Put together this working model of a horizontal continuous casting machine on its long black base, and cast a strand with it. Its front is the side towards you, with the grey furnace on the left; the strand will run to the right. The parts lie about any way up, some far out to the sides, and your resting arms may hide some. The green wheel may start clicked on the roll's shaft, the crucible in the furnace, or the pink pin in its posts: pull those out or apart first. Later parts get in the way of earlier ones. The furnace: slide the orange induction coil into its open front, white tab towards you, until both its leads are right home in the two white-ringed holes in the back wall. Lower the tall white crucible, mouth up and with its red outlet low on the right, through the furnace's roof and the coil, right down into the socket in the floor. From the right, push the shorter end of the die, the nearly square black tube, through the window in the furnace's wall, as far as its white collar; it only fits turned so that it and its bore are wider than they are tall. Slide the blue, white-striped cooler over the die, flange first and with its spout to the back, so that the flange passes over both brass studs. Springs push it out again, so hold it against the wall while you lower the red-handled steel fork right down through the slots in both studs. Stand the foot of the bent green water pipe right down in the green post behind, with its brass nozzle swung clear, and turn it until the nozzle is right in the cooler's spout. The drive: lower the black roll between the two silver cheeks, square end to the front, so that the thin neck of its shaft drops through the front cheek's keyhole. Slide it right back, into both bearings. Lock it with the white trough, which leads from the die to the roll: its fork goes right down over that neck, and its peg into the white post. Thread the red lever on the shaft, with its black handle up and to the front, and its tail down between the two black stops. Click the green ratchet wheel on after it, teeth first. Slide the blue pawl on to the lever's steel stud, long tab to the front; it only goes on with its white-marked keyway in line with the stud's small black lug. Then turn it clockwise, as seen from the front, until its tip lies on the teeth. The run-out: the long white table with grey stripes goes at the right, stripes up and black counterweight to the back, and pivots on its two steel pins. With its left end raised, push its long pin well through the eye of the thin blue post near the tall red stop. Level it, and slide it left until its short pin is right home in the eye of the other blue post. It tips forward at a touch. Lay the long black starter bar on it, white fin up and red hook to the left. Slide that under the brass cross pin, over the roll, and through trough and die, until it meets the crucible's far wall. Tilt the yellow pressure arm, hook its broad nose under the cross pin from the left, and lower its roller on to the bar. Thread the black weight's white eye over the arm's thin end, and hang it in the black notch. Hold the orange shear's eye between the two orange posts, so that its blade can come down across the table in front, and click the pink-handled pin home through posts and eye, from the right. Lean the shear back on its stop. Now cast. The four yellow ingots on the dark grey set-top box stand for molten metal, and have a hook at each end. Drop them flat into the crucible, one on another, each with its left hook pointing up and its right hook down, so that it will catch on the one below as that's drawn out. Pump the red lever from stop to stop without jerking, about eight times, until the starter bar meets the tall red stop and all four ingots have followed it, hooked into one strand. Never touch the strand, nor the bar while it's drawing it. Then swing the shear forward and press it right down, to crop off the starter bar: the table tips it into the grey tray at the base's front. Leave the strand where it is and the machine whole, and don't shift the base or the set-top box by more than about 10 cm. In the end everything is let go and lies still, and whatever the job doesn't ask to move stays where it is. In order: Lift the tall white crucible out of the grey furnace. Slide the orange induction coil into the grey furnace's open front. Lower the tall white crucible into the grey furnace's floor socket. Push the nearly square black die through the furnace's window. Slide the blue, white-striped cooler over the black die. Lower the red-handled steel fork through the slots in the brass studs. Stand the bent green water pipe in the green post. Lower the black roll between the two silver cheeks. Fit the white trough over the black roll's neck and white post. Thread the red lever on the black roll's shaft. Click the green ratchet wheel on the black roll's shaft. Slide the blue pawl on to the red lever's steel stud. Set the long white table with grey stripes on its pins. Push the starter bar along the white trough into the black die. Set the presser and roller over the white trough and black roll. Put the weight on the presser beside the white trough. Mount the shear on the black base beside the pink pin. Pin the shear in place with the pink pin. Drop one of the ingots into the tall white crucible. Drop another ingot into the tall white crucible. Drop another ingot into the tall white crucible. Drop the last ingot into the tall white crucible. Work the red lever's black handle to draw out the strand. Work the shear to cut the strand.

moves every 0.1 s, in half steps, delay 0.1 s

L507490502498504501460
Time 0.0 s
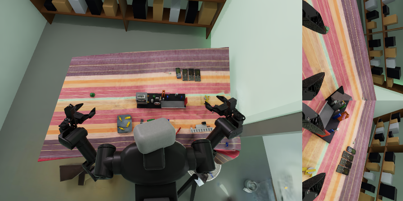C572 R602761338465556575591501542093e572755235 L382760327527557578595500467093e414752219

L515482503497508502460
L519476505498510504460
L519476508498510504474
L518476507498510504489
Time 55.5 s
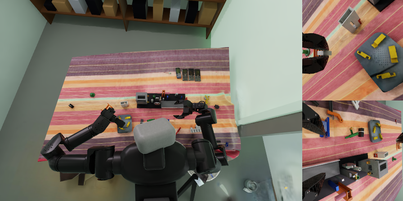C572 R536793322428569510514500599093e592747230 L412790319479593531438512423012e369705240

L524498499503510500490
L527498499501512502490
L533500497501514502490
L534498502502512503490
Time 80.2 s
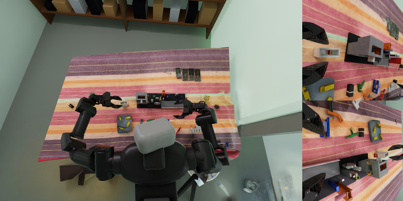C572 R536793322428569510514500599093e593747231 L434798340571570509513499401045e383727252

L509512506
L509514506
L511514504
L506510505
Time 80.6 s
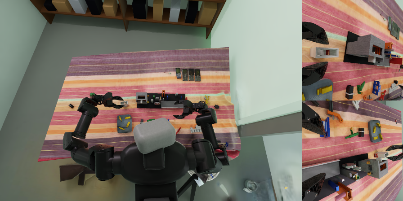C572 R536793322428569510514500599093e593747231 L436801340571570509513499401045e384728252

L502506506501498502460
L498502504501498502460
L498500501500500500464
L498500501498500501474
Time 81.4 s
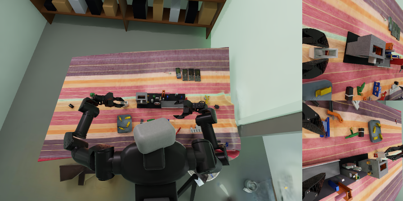C572 R536793322428569510514500599093e593747231 L437802340570571509514499401027e385729252

L498476504
L498476504
L498472504
L498466504
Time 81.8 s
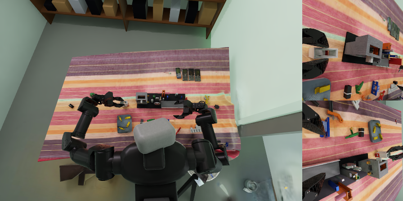C572 R536793322428569510514500599093e593747231 L437798340570571509514499401027e383727251

L498466504e496498495
L498478504e500502497
L499478506
L500474503
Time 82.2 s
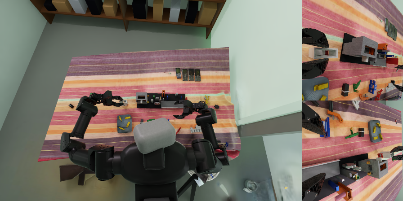C572 R536793322428569510514500599093e593747231 L437793340570571509514499401027e382726250

L498466504
L498466504
L498466504
L499474506
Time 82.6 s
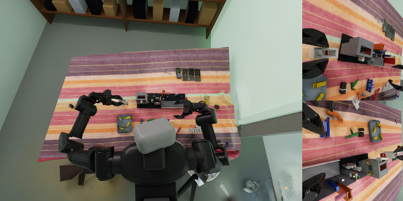C572 R536793322428569510514500599093e593747231 L437787340570571509514499401027e380724250

L499486506
L499492506
L498494504
L498494504
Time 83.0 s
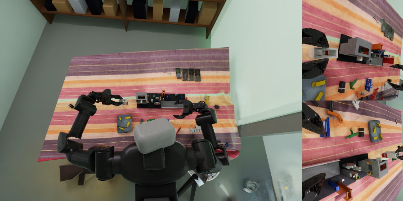C572 R536793322428569510514500599093e593747231 L437785340570571509514499401027e380723250

L498494504
L498496504
L498496504
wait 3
L505488504
L511478504500502500490
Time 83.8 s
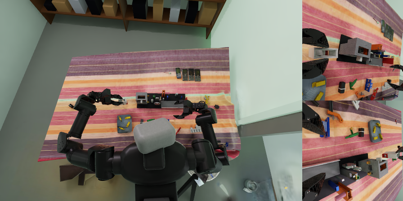C572 R536793322428569510514500599093e593747231 L437784341570571509514499401027e380723250

L514470505
L514470505502504499490
L512472503
L512472506
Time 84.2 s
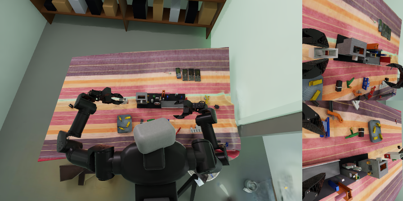C572 R536793322428569510514500599093e593747231 L439779341570571508512499401027e379722251

L512472503
L514472505500502500490
L514472505500504500490
L515472503
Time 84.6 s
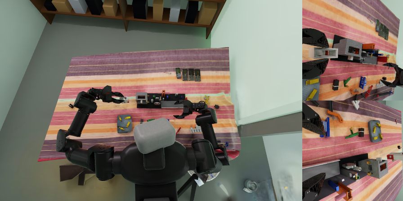C572 R536793322428569510514500599093e593747231 L441774342570571507512499401027e379721252

L517472502503504500490
L517472502
L514472505
L508484501
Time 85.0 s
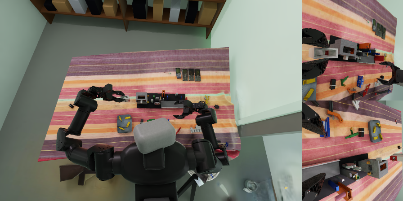C572 R536793322428569510514500599093e593747231 L444769342570571507510500400027e379720254

L512486503
L518482504500502500490
L524478505
L524478505500504500490
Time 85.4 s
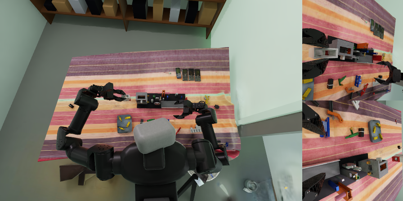C572 R536793322428569510514500599093e593747231 L447765343571571506509500400027e380720256

L522480503
L524478505502504499490
L521482504e512510513
L525490506501504502490
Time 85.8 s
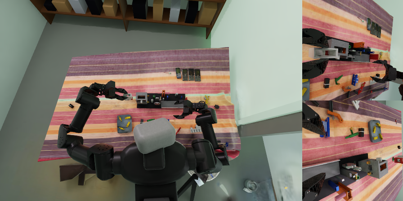C572 R536793322428569510514500599093e593747231 L451761343571570505507500400027e381720259

L530494507
L533498507502504499490
L532500506
L530502507500504500490
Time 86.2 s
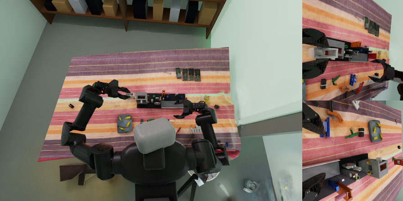C572 R536793322428569510514500599093e593747231 L457760344571570504505500400027e384722262

L530500507
L530500507501504502490
L519502505
L521500504
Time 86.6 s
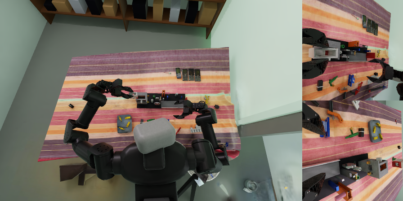C572 R536793322428569510514500599093e593747231 L462760346571571502503500400027e387723265

L525502506500502500490
L530500507502504499490
L528502507
L524502505500504500490
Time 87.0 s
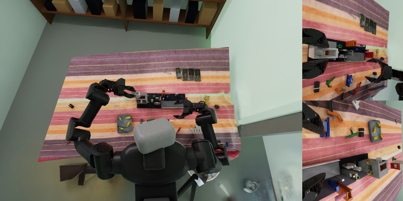C572 R536793322428569510514500599093e593747231 L467760346571570501501501400027e389724268

L522502506
L519502505
L518502504501502502490
L516502505
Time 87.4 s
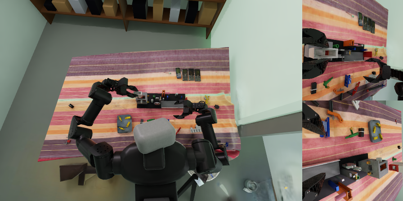C572 R536793322428569510514500599093e593747231 L471760347571570500499501400027e391725270

L511500504
L508506504
L505512504
L507512502500502500490
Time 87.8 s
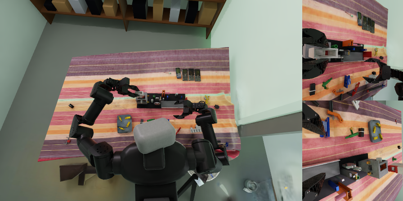C572 R536793322428569510514500599093e593747231 L473760348571571500498501400027e392725271

L504512502
L504512502
L506512501501500502490
L506512501
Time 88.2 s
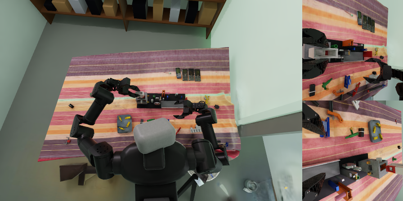C572 R536793322428569510514500599093e593747231 L474762348571571499498501400027e393726272

L507512500
L508512501501502502490
L506512501
L506510501
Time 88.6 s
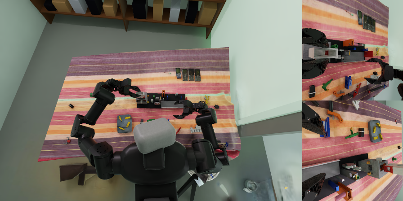C572 R536793322428569510514500599093e593747231 L475764348570571499497502400027e394727272

L505510504
L504510502
L503508500
L501504502
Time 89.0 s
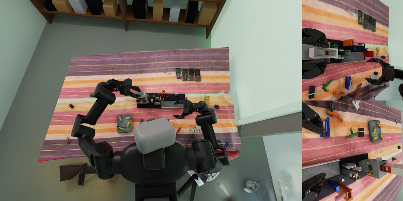C572 R536793322428569510514500599093e593747231 L476765348570571499497502400027e394727272

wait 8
L499498498
hold
L499498498501500502490
L499502498
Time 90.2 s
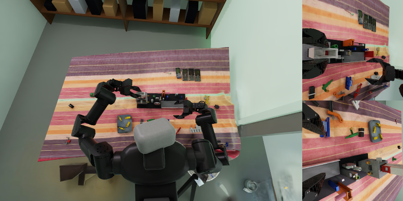C572 R536793322428569510514500599093e593747231 L476765348570571499497502400027e394727272

L499506498
L499510498
L498510497
L496510498
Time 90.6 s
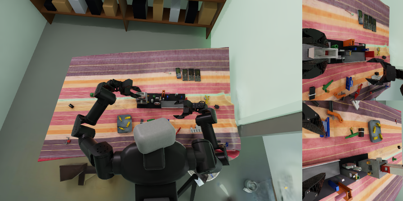C572 R536793322428569510514500599093e593747231 L476766348570572500497503400027e394727272

L497512500
L497514500
L499512498
L500506497
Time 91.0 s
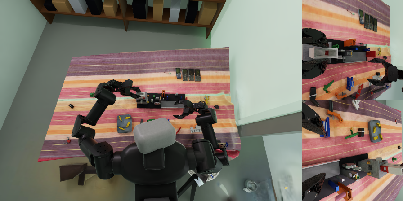C572 R536793322428569510514500599093e593747231 L475768348570572500497503400027e394728271

hold
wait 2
L499508498
L500514500503500500490
L500520500
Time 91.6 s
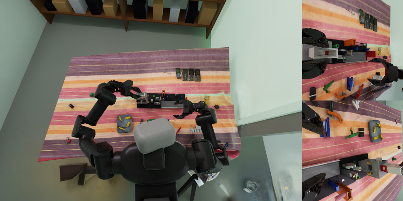C572 R536793322428569510514500599093e593747231 L476769348570572500497503400027e395728271

L498520501
L496514505491498502490
L497508510484498502490
L497508510484500502490
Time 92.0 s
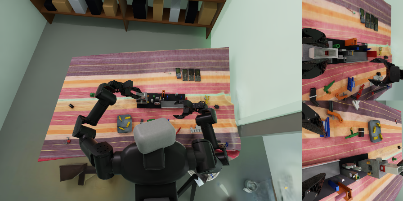C572 R536793322428569510514500599093e593747231 L476771348570572498497501400027e396729272

L496508508486500501490
L496506505493498500490
L496506501501498502490
L496506495511498502490
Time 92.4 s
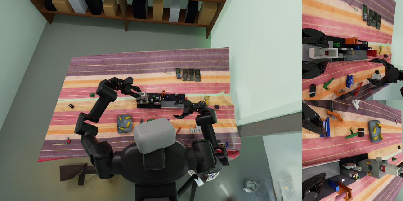C572 R536793322428569510514500599093e593747231 L476771349570571493496494400027e398728275

L496504491518498501490
L494504495513500500490
L493508498
L494512502
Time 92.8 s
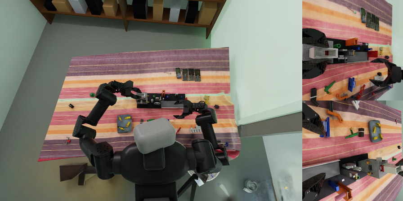C572 R536793322428569510514500599093e593747231 L476772348569572499496502400027e395729271

L494514502
L494516502
L494516502
L494518502
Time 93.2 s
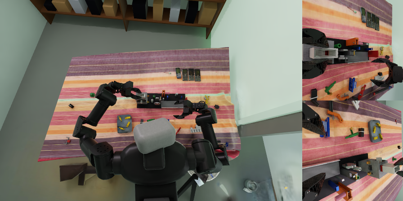C572 R536793322428569510514500599093e593747231 L476774348570572499496503400027e395729271

L497520502
L497514502
L497512502499498498490
L498514501
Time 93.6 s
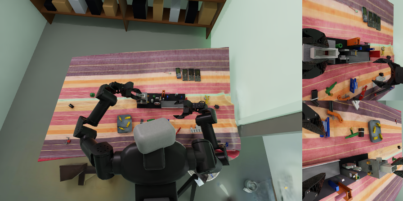C572 R536793322428569510514500599093e593747231 L476777348570572499496502400027e396730270

L498514501
L498508501
L498508501
L500510500
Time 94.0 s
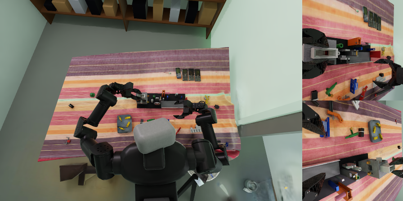C572 R536793322428569510514500599093e593747231 L475779348570571499497502400027e396731270

L500512500
L498512501
L498510501
L500510500
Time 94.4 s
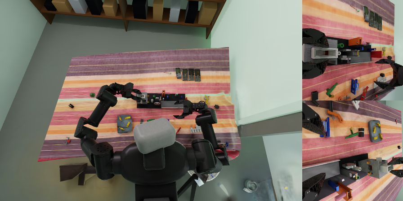C572 R536793322428569510514500599093e593747231 L475781348570571499497502400027e397731270

L500510500
L498510501
L498510501499500498490
L501512502
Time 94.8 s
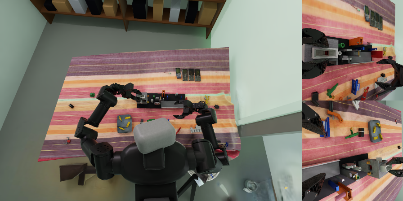C572 R536793322428569510514500599093e593747231 L475782348570571499497502400027e397732269

L501512502
L500508503
L498506501
L498506501
